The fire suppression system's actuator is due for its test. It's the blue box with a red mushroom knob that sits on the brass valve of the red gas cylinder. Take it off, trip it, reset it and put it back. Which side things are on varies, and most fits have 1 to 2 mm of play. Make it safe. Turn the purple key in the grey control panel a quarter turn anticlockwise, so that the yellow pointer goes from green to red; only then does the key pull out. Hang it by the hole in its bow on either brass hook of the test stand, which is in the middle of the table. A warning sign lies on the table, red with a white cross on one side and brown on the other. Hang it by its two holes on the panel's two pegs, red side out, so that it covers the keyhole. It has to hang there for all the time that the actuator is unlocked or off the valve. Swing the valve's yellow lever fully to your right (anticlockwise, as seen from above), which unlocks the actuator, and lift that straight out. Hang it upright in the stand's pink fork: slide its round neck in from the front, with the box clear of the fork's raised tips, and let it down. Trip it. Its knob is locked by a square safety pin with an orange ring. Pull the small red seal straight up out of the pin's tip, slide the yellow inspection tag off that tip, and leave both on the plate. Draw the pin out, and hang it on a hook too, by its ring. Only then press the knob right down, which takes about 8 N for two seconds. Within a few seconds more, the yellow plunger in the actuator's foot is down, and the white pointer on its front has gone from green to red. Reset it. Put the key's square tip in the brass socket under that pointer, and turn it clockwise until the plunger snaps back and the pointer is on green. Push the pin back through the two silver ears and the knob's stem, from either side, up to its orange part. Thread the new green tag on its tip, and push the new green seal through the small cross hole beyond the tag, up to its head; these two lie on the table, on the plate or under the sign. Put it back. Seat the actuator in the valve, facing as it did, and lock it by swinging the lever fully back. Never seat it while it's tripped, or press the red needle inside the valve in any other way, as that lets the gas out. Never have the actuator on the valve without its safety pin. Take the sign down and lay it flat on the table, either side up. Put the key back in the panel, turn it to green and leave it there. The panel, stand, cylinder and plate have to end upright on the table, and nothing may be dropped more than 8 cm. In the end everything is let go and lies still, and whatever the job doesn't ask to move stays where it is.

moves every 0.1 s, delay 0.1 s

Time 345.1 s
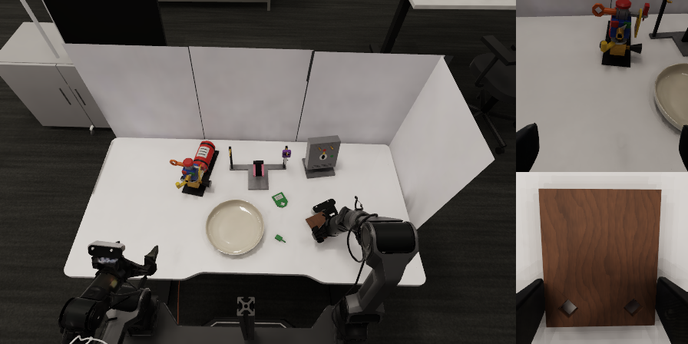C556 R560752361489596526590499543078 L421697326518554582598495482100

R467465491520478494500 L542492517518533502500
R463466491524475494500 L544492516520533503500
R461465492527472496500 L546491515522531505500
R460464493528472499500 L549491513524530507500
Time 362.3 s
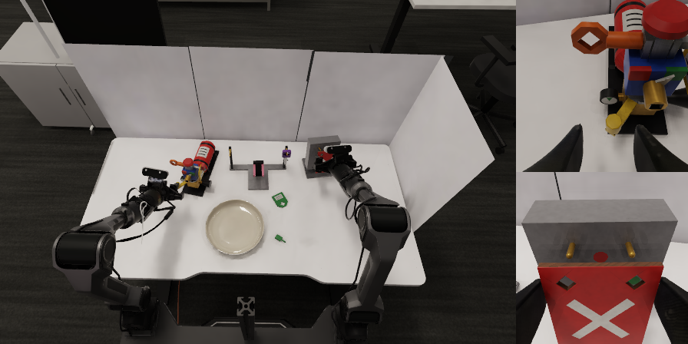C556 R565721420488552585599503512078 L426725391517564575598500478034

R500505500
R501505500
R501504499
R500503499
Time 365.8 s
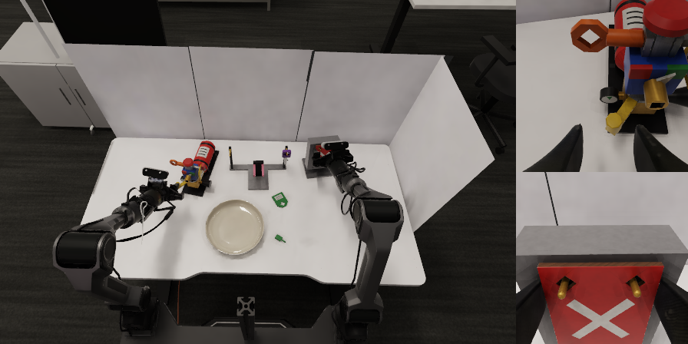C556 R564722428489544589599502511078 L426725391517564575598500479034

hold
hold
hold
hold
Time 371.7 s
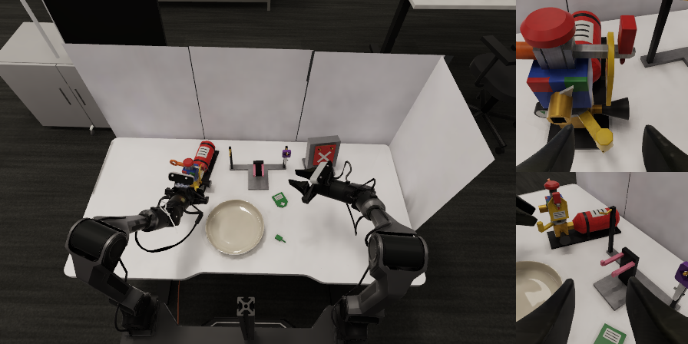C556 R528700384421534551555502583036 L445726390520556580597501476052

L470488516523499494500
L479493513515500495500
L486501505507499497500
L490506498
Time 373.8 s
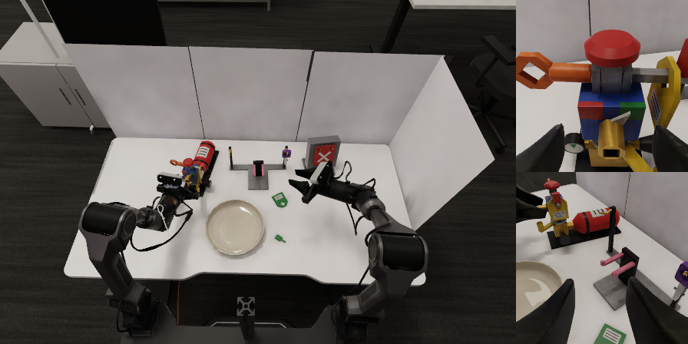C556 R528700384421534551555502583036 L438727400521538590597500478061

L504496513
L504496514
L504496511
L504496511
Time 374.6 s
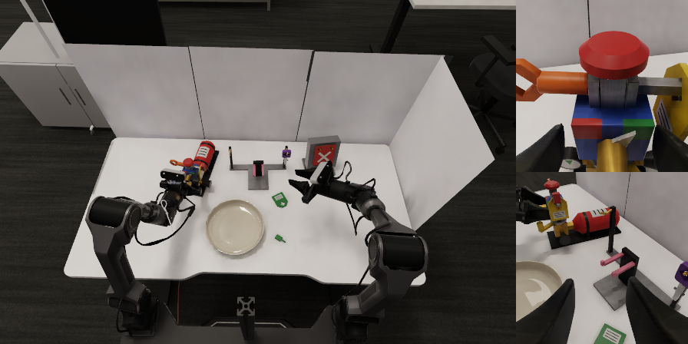C556 R528700384421534551555502583036 L439729405521538590597500478061

L503495506
L503495505
L503495504
L503494504
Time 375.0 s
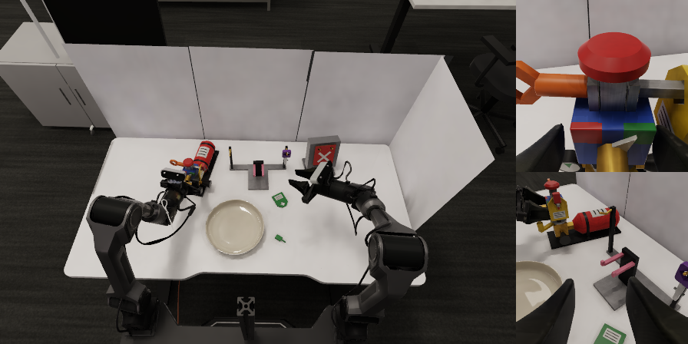C556 R528700384421534551555502583036 L439729405521538590597500478061

L503495504
L502497502
L501498501
hold
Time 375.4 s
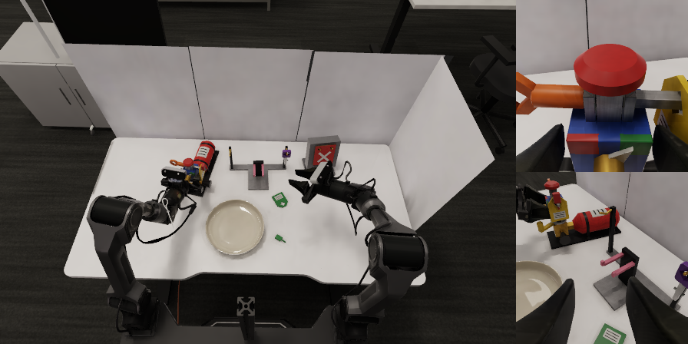C556 R528700384421534551555502583036 L440728406521537591597500477061

hold
L500499500500499500477
L500500500500499500477
L500500500500500500488
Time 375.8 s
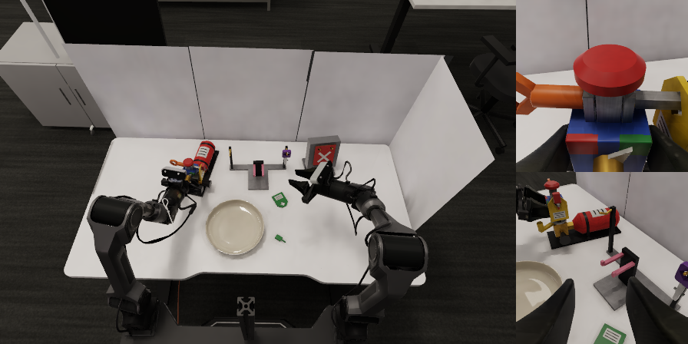C556 R528700384421534551555502583036 L440728406521537591598500478049

L499500500500500500492
L500500500500500500492
L499500500500500500492
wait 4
L500497500
L500494500
L500491500
L500489500
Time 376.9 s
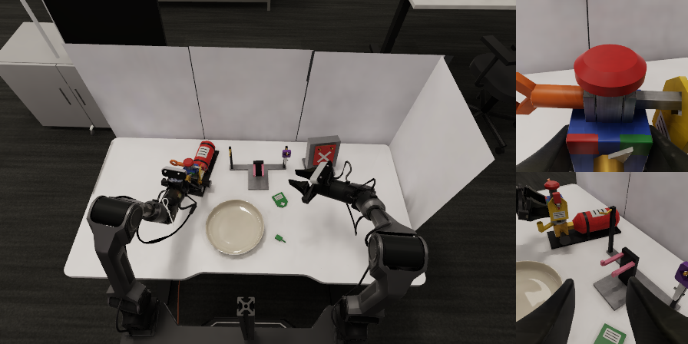C556 R528700384421534551555502583036 L440728406520537590598500478048

L500486500
L500485500
L500484500
L500483500
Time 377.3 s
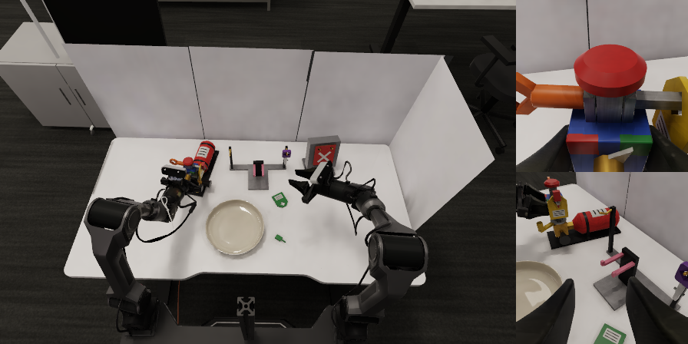C556 R528700384421534551555502583036 L440727406520539590598500478048

L500483501
L499483501
L499481501503499499490
L499481501503499499490
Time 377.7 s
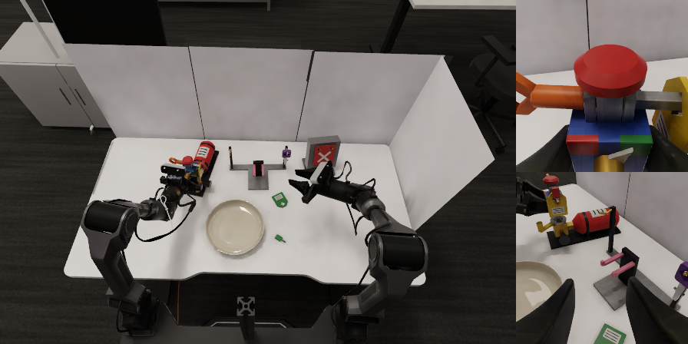C556 R528700384421534551555502583036 L440725406521540589598500478048

L499483502503499499490
L500486503504500499490
L500486503505500499490
L500486504505499499490
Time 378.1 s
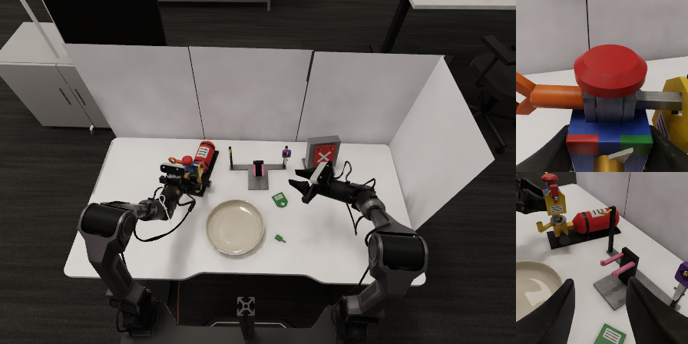C556 R528700384421534551555502583036 L440724405520541589597500478048

L500486504505499499490
L500487504504500499490
L501489503504500499490
L501492503503500499490
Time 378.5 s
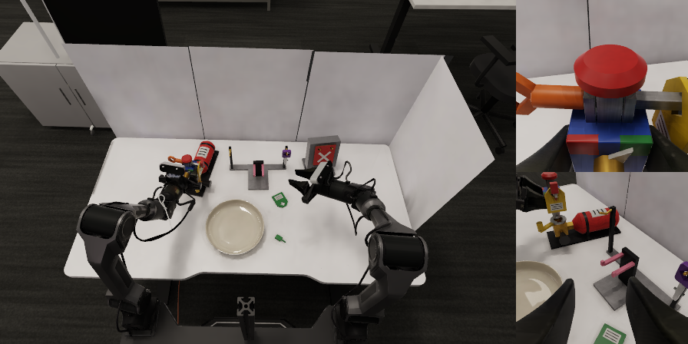C556 R528700384421534551555502583036 L439722406520539590598500478048

L500496502
hold
hold
hold
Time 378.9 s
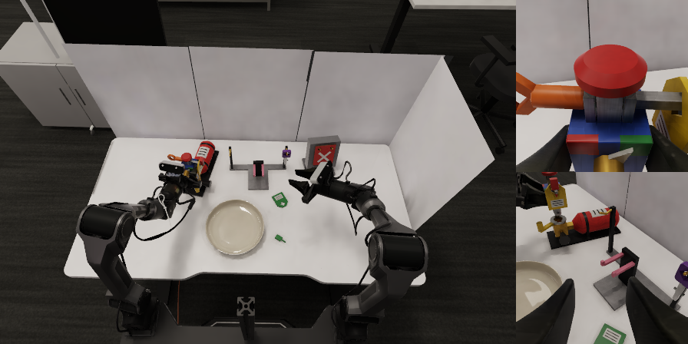C556 R528700384421534551555502583036 L439721406520537591598500478048

hold
L512496496
L525491492
L537492490500499500490
L541497490
L542502490498497500490
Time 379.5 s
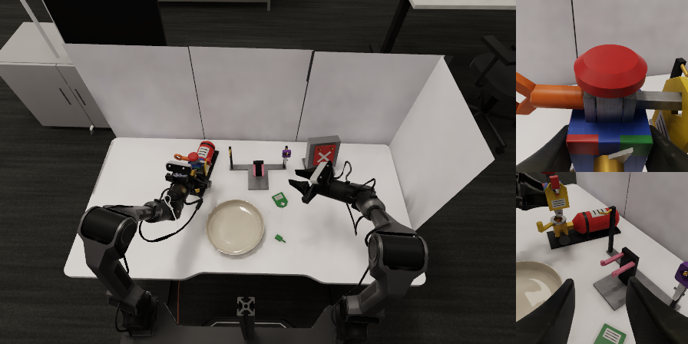C556 R528700384421534551555502583036 L448717404521535591598499478048

L529504493498498501490
L529508494498497501490
L533511494498496501490
L540511493498495501490
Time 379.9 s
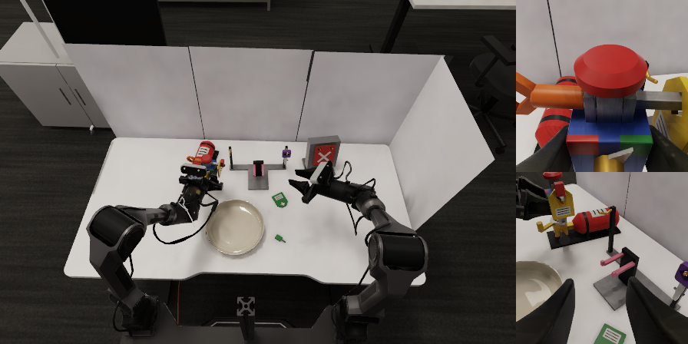C556 R528700384421534551555502583036 L459717402519535592598498480048

L531510494498497502490
L530510493498496502490
L534511492498495501490
L541511491498494501490
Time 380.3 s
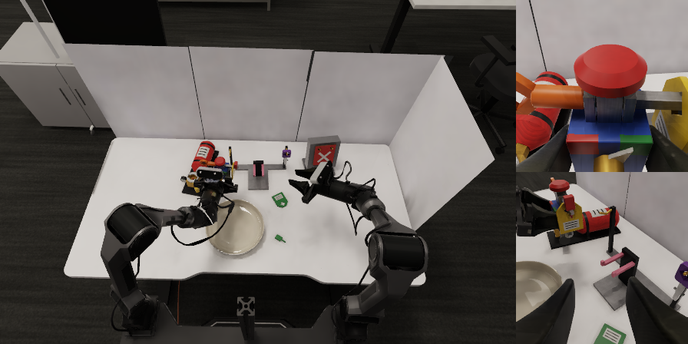C556 R528700384421534551555502583036 L470718400514536592599498485048

L531511491498496502490
L531511491498496502490
L534511491498495502490
L540511491498495501490
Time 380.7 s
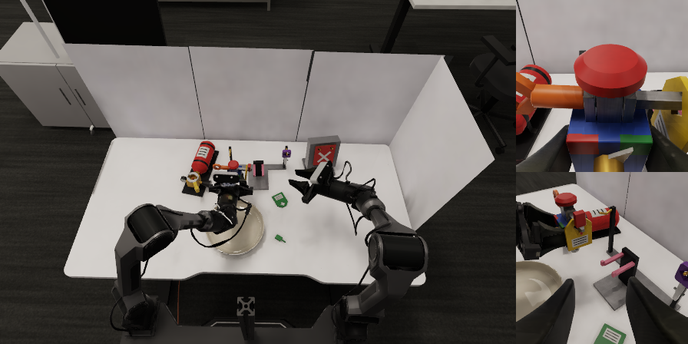C556 R528700384421534551555502583036 L482720398509536593600497492048

L532511491498497502490
L528511492497497502490
L525510493498497503490
L524509493498497503490
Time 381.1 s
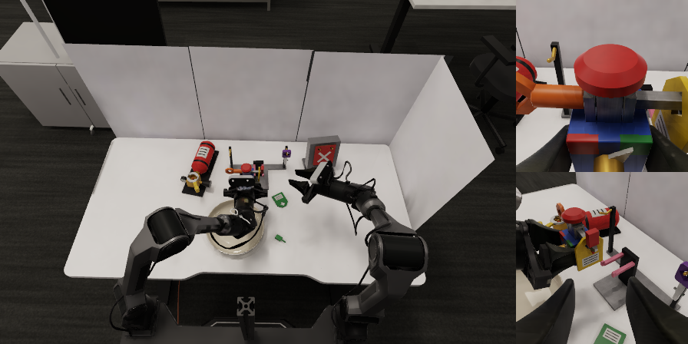C556 R528700384421534551555502583036 L492721395503536593600497498048

L522509493498498503490
L518509494498499502490
L513509495
L510508499
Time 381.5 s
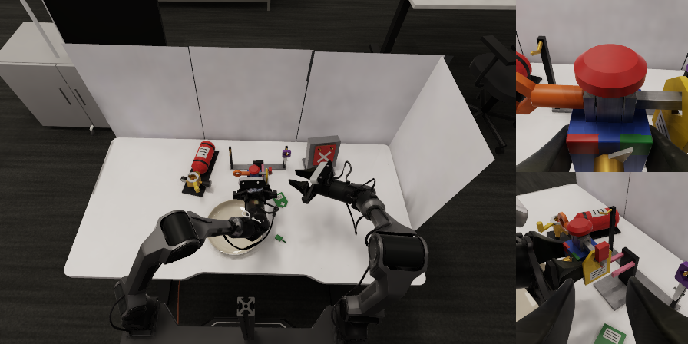C556 R528700384421534551555502583036 L498722394499537593600497502048

L508508502498501502490
L508507505498501502490
L507507505498501502490
L505507506498501503490
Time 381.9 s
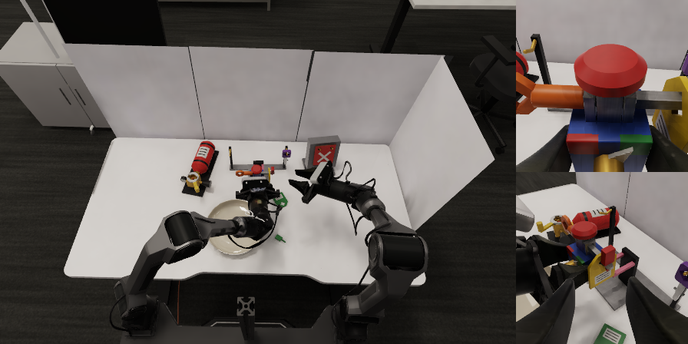C556 R528700384421534551555502583036 L500722395498537593600497503048

L503507506499502503490
L503507504499502502490
L503507502499502502490
L504507500499503502490
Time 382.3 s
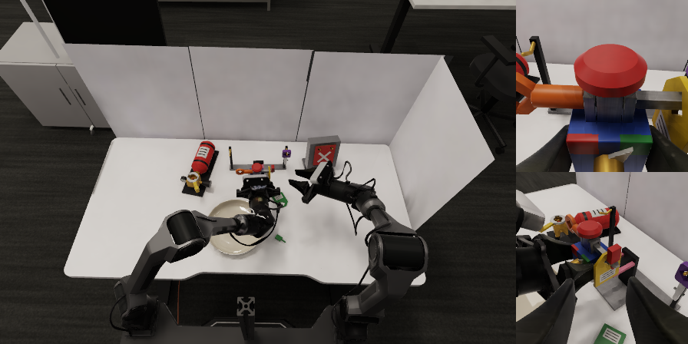C556 R528700384421534551555502583036 L500722397497537593600498505048

L505506499499503502490
L504506499499503502490
L504506499499503502490
L504506499499503501490
L504505499
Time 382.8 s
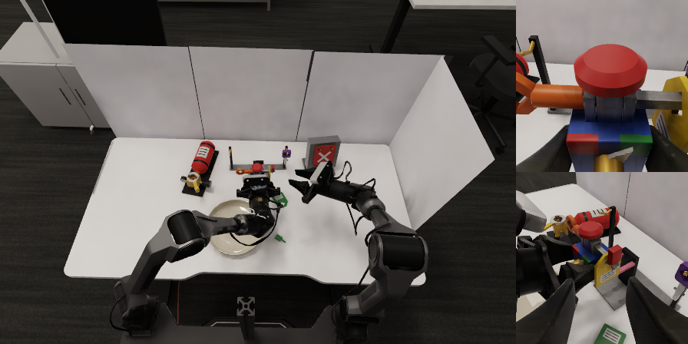C556 R528700384421534551555502583036 L500723397497537593600498504048

L503504499
L501503499
L500502499
L499502499
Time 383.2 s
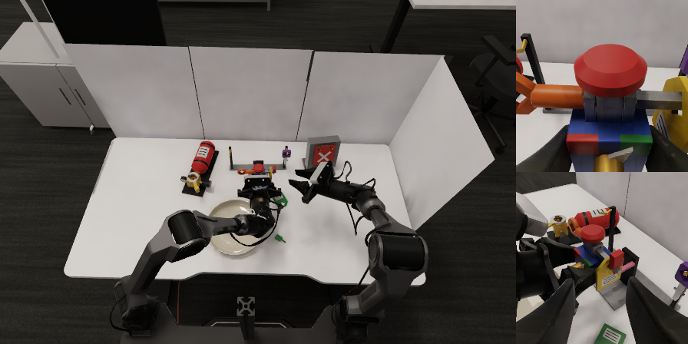C556 R528700384421534551555502583036 L501723397499538593600498502048

hold
hold
hold
hold
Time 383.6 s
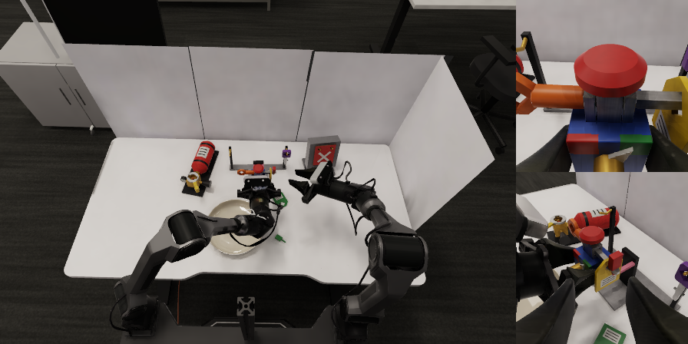C556 R528700384421534551555502583036 L501724397499538592600499502048

hold
L500499503
L500499506
L500499509499500500490
L501499511
L502497512
L502496510
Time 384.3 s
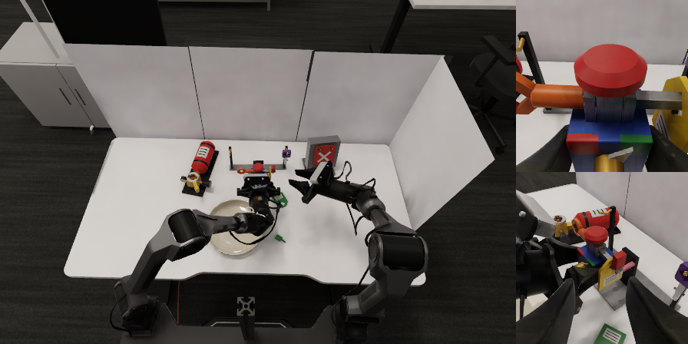C556 R528700384421534551555502583036 L501725399499539592600500501048

L502496510
L502497510
L501497509
L501497510
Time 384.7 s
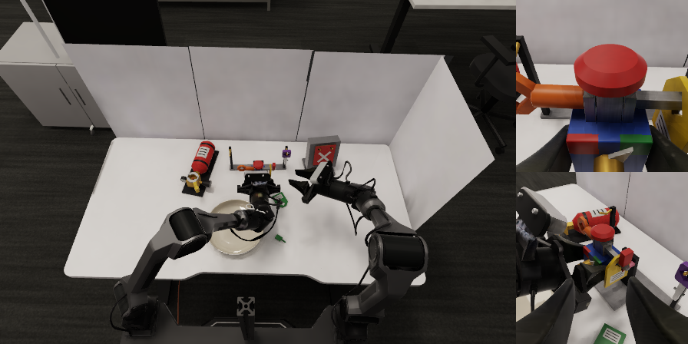C556 R528700384421534551555502583036 L501725401499539592600500501048

L501496510
L502496510
L501496510
L500496511
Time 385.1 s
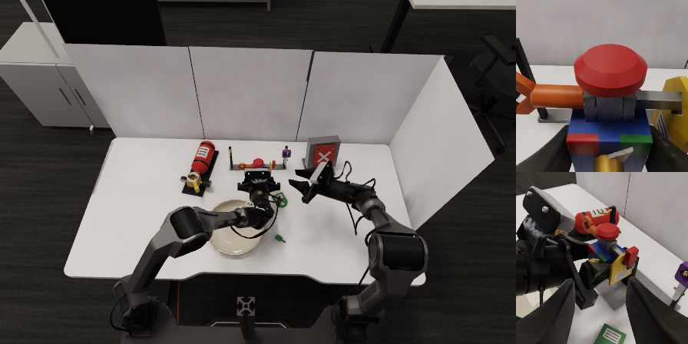C556 R528700384421534551555502583036 L501725404499539592600500501048

L500495511
L500495512
L500495512
L499496511
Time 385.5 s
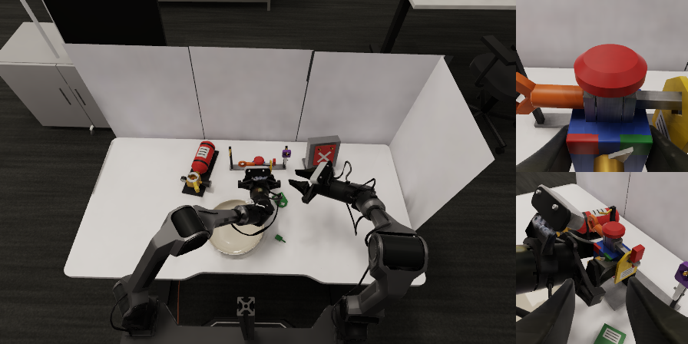C556 R528700384421534551555502583036 L501725406499539592600500501048

L499496511
L499496511
L499495511
L499498510
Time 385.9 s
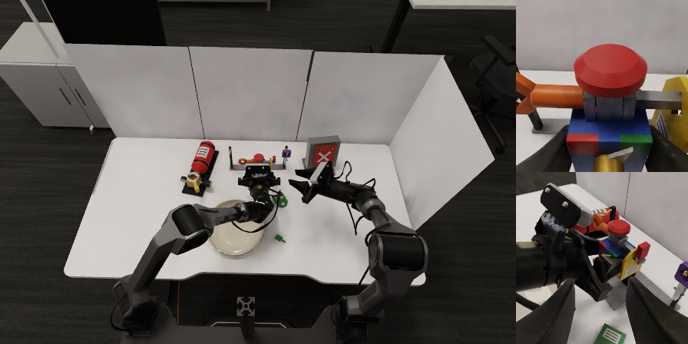C556 R528700384421534551555502583036 L501725409499539592600500501048

L499500508
L500503506
L500505504
L500504503
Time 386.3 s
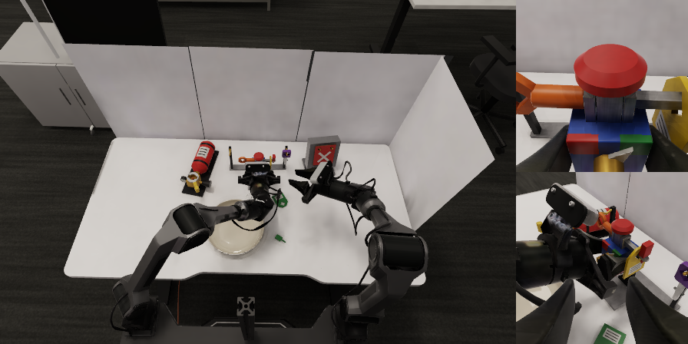C556 R528700384421534551555502583036 L501726411499539592600500501048

L500503503
L500502502
L500502502
hold
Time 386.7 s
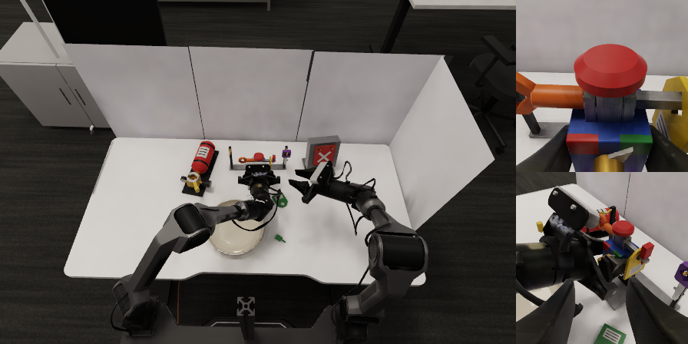C556 R528700384421534551555502583036 L501726411499539592600500501048

hold
hold
hold
hold
hold
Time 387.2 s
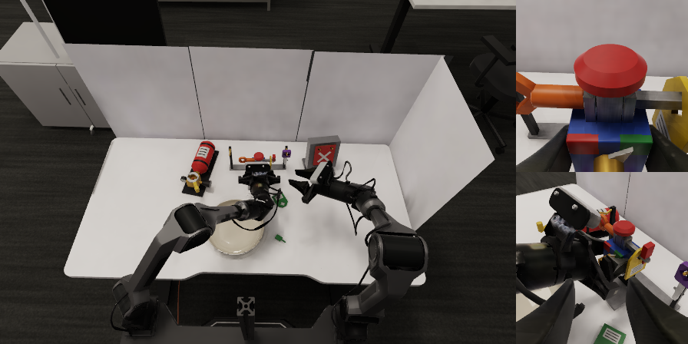C556 R528700384421534551555502583036 L501726411499539592600499501048

hold
R499504506504509496500
R498507513508517492500
R498510520510524486500
R500511525510528483500
R502511525505527481500
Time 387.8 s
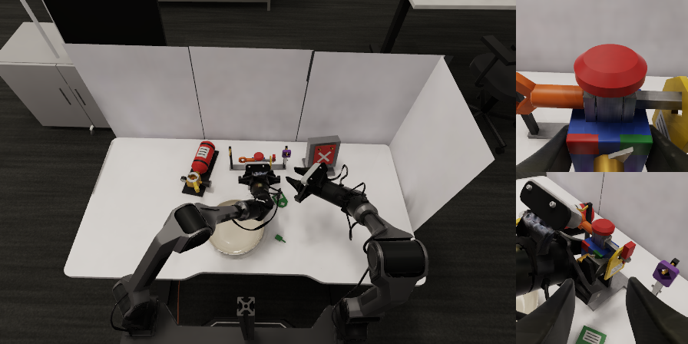C556 R527701388435536567568489572036 L501726411499539592600499501048

R504512522500525481500
R505508520493520483500
R504504519490516484500
R503504519485509488500
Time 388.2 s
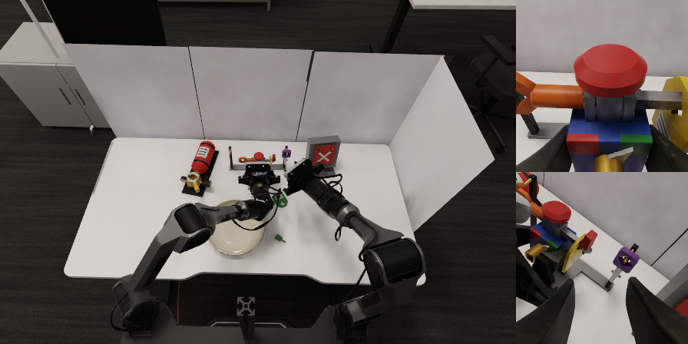C556 R528703396463547580581473553036 L501726411499539592600499501048

R504507517484505491500
R500508511486500495500
R495509510485492499500
R493509513483487501500
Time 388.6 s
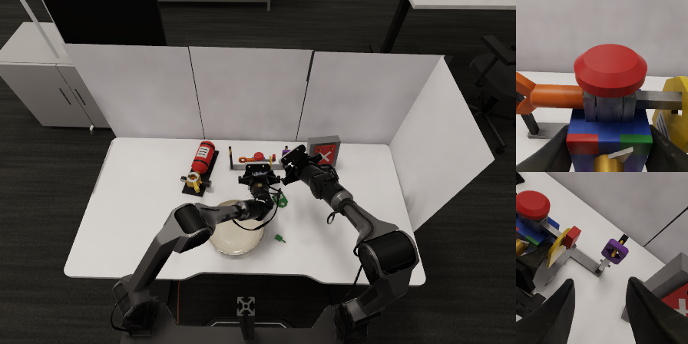C556 R528703401472561574581473552036 L501726411499539592600499501048

R491511515483478505500
R488513514484472509500
R487514512490466514500
R486513511494464517500
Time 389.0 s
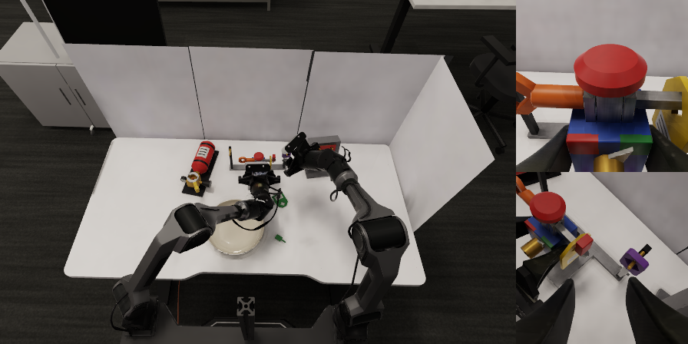C556 R526705406453570554568489573036 L501726411499539592600499501048

R489511507499469516500
R491508504502474515500
R494506501501484510500
R496503500501491505500
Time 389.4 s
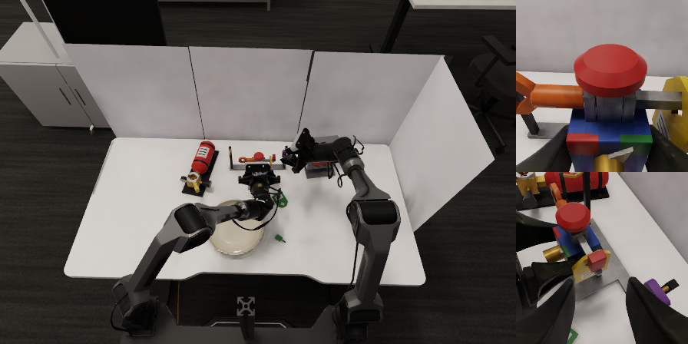C556 R523708410428560535543499590036 L501726411499539592600499501048

R498502499500497502500
hold
R500502500
R500502500
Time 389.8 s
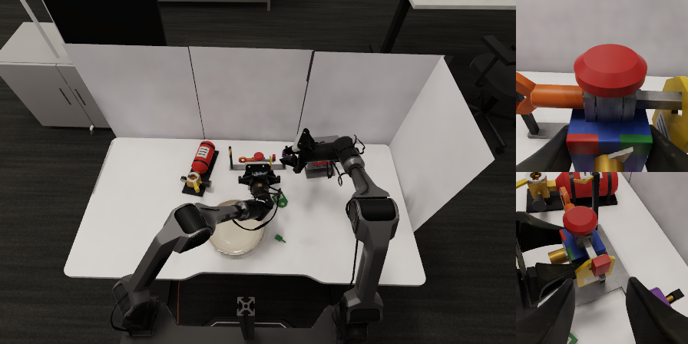C556 R522708410425558532539499592036 L501726411499539592600499501048

R500503500
R501503500
R501502500
hold
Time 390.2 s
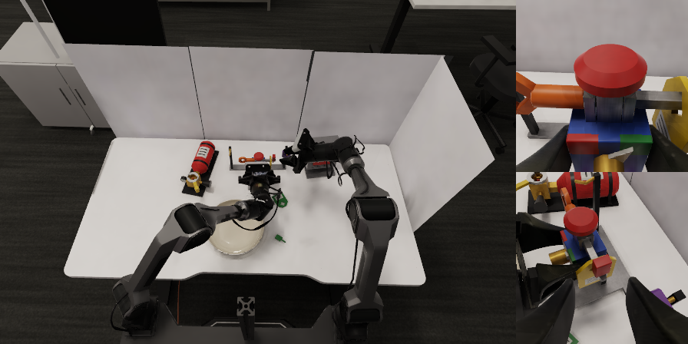C556 R522708410425558532539500592036 L501726411499539592600499501048

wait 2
R494504502
R487508504499499500500
R483510506499499500495
R482508507500499500495
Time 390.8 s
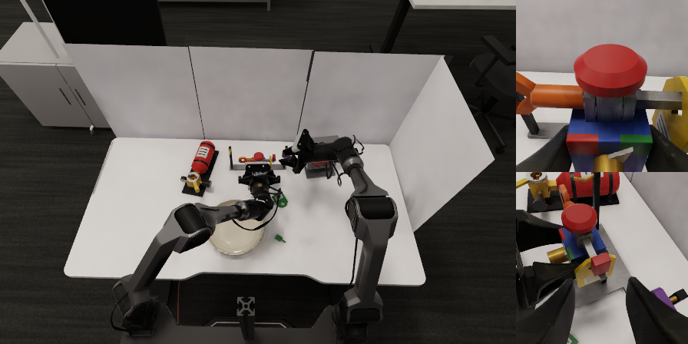C556 R521710410424558530538501593035 L501726411499539592600499501048

R485505506
R488504507
R490503507
R490503507
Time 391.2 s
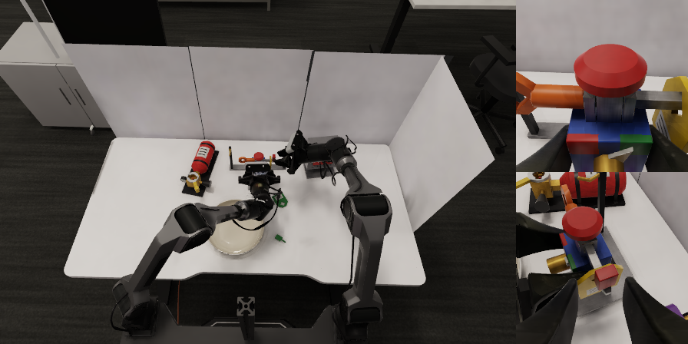C556 R517713411424558529536501593032 L501726411499539592600499501048

R492501505
R492501505
R492502506
R492502506
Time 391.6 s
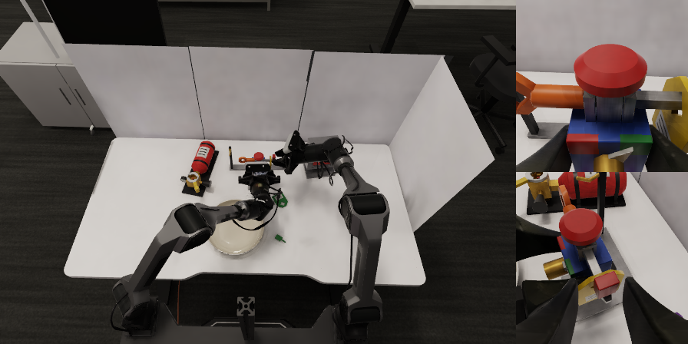C556 R515714412424558529536501593032 L501726411499539592600499502048

R494501505
R495499504
R496498504
R497497503
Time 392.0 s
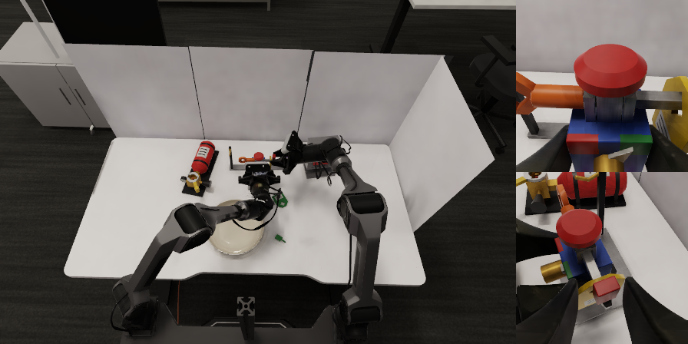C556 R514715413424558529536501593032 L501726411499539592600499502048

R497498503
R497498503
R498498503
R499498502
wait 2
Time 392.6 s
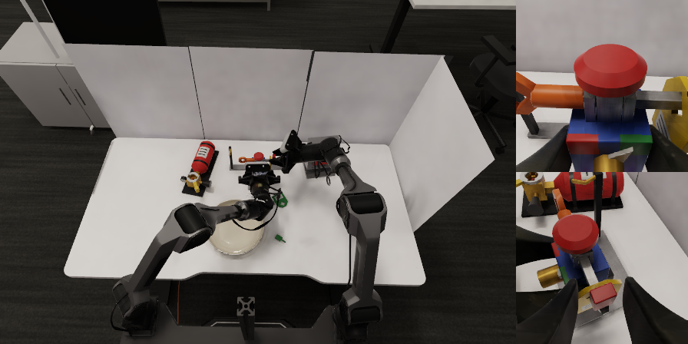C556 R514715413424558530537501593032 L501726411499539592600499502048

hold
R500500500500500500480
R500500500500500500480
R500500500500500500490
